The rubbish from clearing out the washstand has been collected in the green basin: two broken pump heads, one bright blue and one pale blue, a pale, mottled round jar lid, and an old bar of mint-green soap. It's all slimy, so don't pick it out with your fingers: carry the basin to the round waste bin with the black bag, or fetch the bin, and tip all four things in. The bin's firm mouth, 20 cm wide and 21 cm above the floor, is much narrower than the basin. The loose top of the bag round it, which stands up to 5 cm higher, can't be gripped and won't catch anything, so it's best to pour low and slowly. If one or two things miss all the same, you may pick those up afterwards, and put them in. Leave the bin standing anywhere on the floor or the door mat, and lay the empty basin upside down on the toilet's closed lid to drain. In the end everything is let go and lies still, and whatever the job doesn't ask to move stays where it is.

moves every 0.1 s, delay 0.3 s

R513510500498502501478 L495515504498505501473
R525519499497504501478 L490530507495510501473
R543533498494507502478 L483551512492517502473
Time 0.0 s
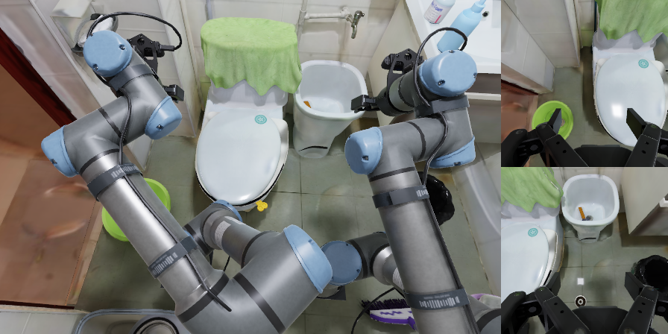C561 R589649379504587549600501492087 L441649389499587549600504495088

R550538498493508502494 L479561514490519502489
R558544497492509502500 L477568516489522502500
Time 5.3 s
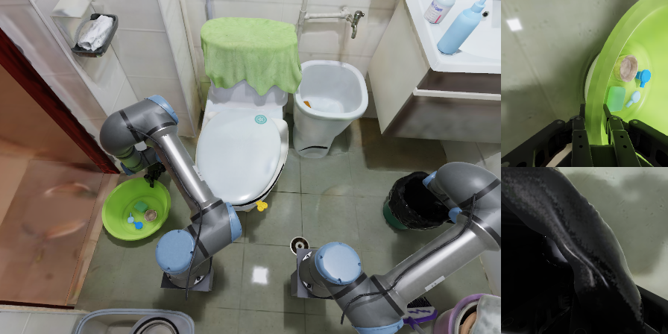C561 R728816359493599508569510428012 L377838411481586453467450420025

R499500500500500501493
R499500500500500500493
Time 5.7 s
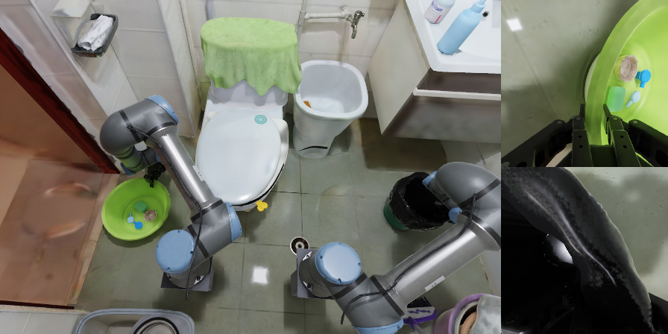C561 R728816359493599507569510428006 L377838411481587453467450420025

hold
hold
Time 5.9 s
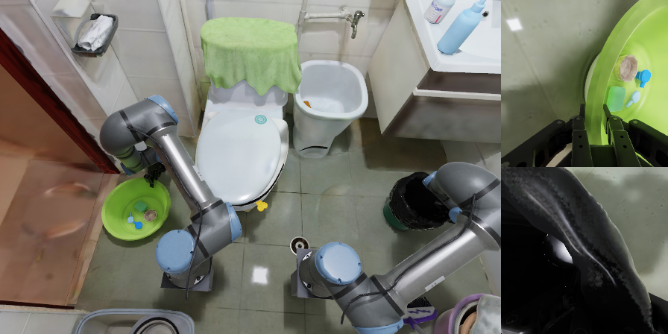C561 R728816359493599508569510428006 L377838411481587453467450420025

hold
hold
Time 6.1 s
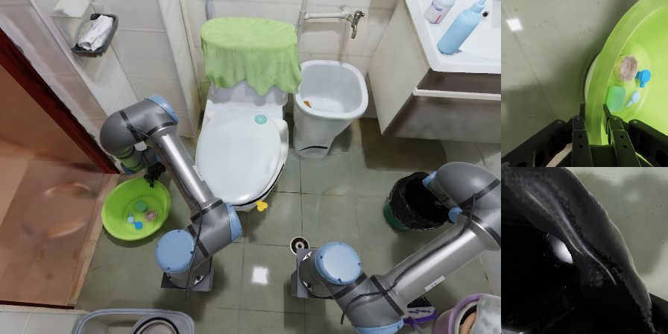C561 R728816359493599508569510429006 L377838411481587453467450420025

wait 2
R494492501499499501494 L504489498501501500490
R488484502499498501494 L508477497502502499490
R478479503499496500494 L515455495503504498490
R474479505500495499494 L520442496504505498490
R466482506500494499494 L524432493504505498490
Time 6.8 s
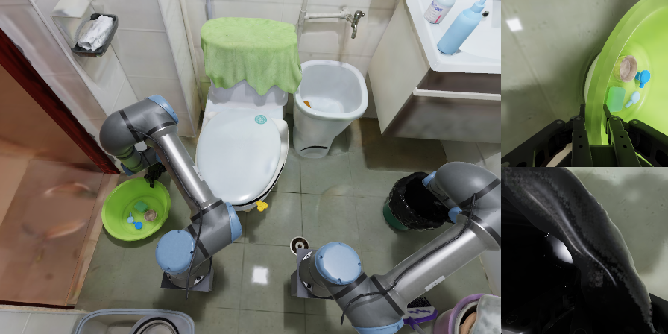C561 R726815359492599506570510429006 L378835410481587454466451420025

R464483507501494500493 L525431493505505498490
R459486507501493500494 L525431492505506497490
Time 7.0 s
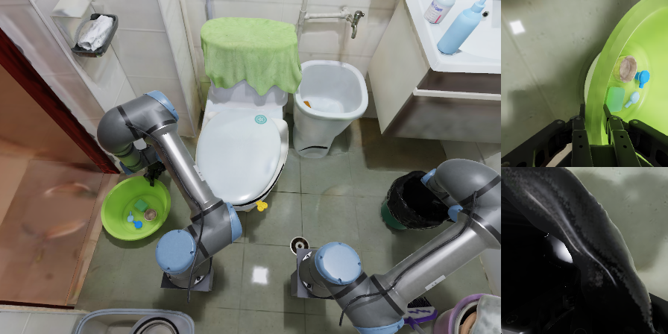C561 R722812359492599506571510430006 L381828409481588456464452420025

R457487508501493500494 L526431492505507497490
R454489508500493499494 L526431492505506497490
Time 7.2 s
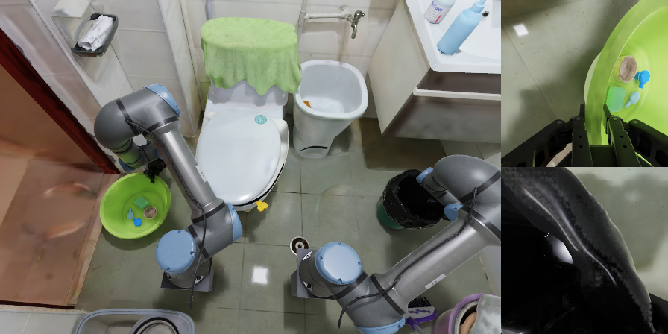C561 R714809360492599505574510434006 L386813407481589459461455420025

R453490508500493499494 L527431491505506497490
R453492508500492499494 L527431491505506497490
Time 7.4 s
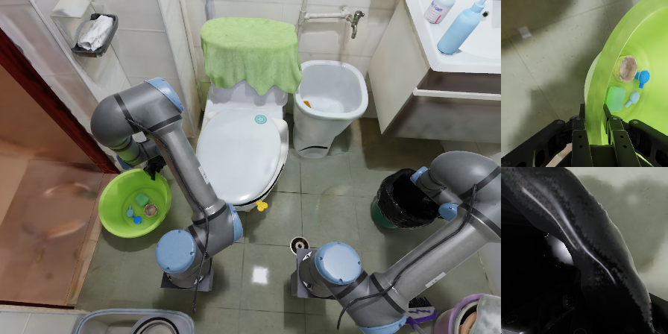C561 R706807361491599506577511437006 L391801406481591463456459420025

R453493508501492500494 L527431491505507497490
R453495508501492500494 L528431491504506497490
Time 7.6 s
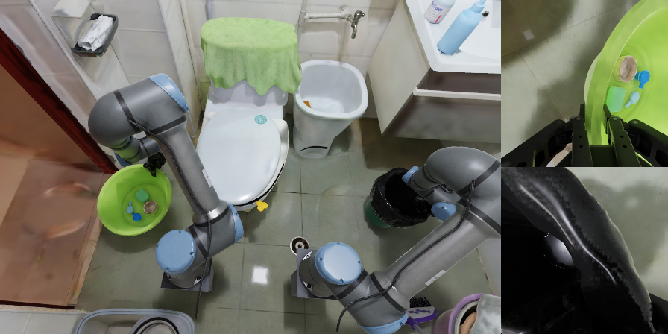C561 R700806362491599505579510440006 L395792404482592466454461420025

R452496508501493500493 L529432491504506496490
R452497509500493499493 L531433492505506496490
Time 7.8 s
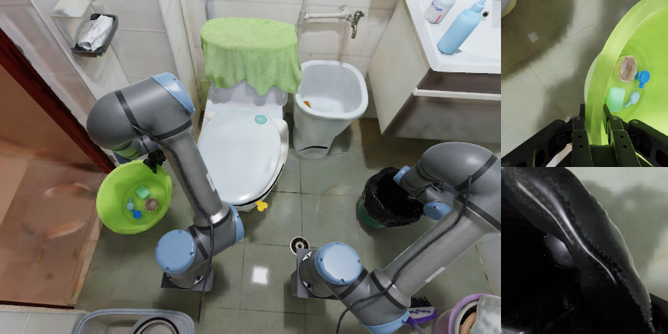C561 R691805363491599505582510444006 L400779403482594469450465421025

R452497509500493499493 L531433492505507496490
R452499509500492499494 L533434492505507497490
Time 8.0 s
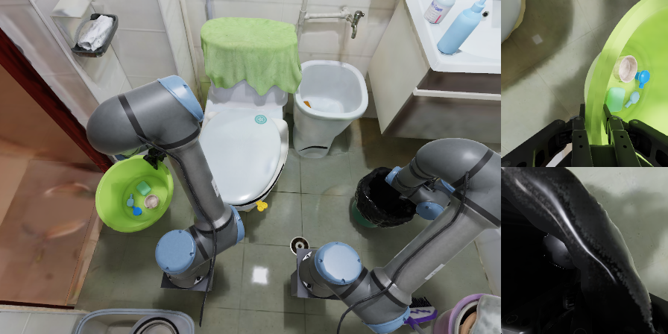C561 R682804363490599504585511448006 L405767401483595472446468422025

R452500509501492500494 L533434492504507497490
R452502509501492500494 L536436492505507497490
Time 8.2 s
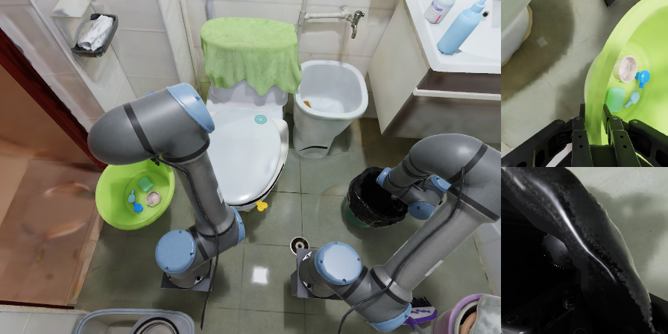C561 R671804365491599504587510453006 L412752399485596477442473424025

R452502509501493500494 L538436492505507496490
R453504509500493500493 L541437493505507496490
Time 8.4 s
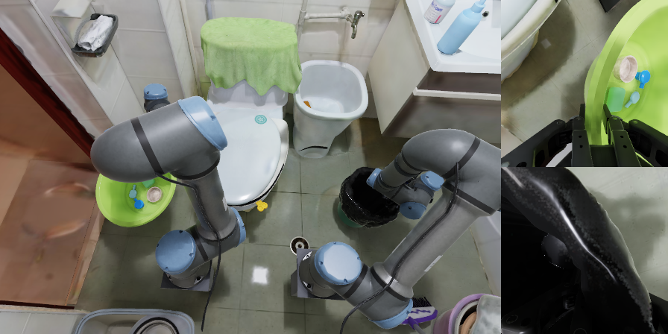C561 R662804366490599503590510457006 L418740398486597480438476425025

R454505509500493500493 L543438493504507496490
R458507508500493500494 L547443494504507496490
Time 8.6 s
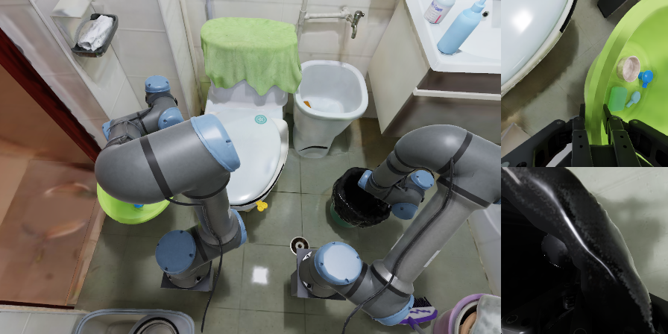C561 R653805367490599503592510462006 L424729397487598484434479428025

R460508506501494500494 L551446494504507496490
R467509506501495500494 L557452495503507497490
